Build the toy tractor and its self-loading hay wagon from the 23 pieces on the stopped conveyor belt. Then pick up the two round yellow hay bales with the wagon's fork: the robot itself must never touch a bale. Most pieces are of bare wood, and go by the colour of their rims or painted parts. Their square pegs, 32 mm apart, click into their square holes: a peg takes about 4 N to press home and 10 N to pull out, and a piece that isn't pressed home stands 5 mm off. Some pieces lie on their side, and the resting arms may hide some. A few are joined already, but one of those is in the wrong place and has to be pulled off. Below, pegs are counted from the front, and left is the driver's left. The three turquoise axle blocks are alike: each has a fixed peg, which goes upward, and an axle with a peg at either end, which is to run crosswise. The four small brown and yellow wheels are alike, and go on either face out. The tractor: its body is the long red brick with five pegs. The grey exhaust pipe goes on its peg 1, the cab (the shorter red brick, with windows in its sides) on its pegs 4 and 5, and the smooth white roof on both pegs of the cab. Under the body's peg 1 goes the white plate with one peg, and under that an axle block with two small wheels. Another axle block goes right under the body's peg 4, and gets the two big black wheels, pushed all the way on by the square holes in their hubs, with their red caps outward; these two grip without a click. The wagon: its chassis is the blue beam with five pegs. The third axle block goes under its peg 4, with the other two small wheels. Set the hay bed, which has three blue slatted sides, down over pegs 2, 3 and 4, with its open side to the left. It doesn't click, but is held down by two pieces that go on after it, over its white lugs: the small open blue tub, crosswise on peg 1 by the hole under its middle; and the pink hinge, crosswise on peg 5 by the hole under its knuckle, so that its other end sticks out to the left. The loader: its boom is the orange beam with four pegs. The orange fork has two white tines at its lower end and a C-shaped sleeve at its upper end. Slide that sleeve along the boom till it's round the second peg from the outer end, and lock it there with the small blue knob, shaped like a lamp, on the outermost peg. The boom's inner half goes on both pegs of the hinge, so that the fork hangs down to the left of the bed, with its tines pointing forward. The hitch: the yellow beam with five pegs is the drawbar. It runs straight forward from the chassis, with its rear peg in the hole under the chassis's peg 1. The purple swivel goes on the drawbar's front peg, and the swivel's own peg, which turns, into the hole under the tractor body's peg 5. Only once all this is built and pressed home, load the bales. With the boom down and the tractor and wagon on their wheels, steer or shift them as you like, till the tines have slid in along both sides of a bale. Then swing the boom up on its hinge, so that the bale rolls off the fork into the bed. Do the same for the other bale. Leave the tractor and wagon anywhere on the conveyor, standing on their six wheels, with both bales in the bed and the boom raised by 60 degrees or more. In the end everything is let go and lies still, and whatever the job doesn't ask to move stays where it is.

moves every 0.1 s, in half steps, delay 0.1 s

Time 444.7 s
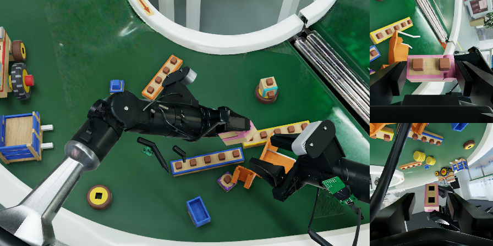C563 R537700336427549548437478426056 L528697346584552514446581522063

R493494497 L517512472482510491490
R495496497 L514512479485508495490
R495496497 L512512487489504496490
R498496498 L507510493493502497490
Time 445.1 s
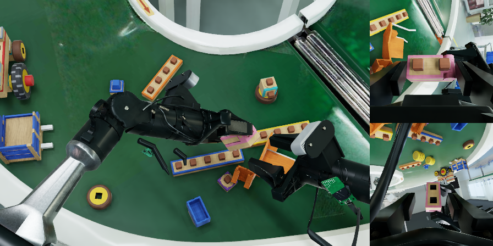C563 R536700336427549548437478426056 L529698343586551509449584519063

L505504495
hold
hold
hold
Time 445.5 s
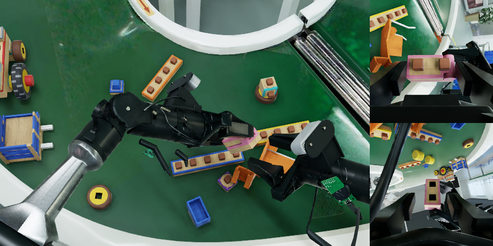C563 R536699336426548548437478426056 L530699342586550507450585517063

hold
R483504506500498500500
R464510514
R459516521
R464520532502502498500
R472516534
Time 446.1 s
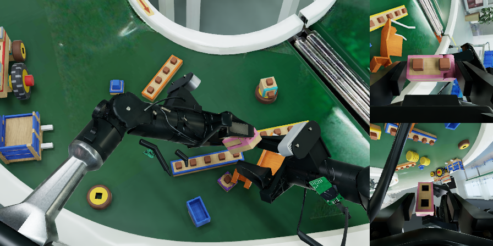C563 R530701336425548545439477424056 L530699342586550507450585517063

R476514532
R487512527
R499510527502506500500
R504506522502506500500
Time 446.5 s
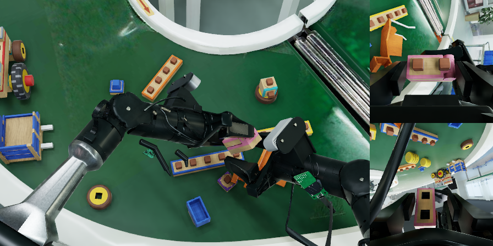C563 R526705339425549545439476425056 L530699342586550507450585517063

R506500517504504499500
R505496513504504497460
R504496511504502497460
R504496511504502497460
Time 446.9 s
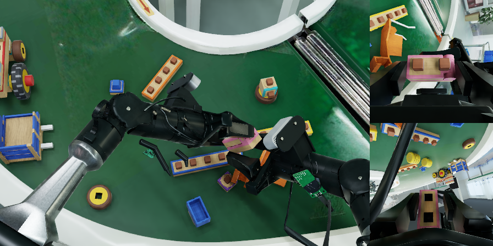C563 R527706340426549546438475426037 L530699342586550507450585517063

R499494506504500497470
R499494506504500497470
R499496504504500499470
R501496504
